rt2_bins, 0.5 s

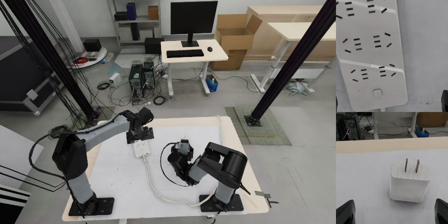R 288 -147 52, 95 -11 -30, -11 -99 3, 76. L 309 87 96, 18 -1 -98, 19 -98 4, 98. Camera -104 -65 803, 66 0 -75, -2 -100 -1

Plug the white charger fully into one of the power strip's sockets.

0 128 129 128 128 128 127 57 139 135 124 129 129 140 0
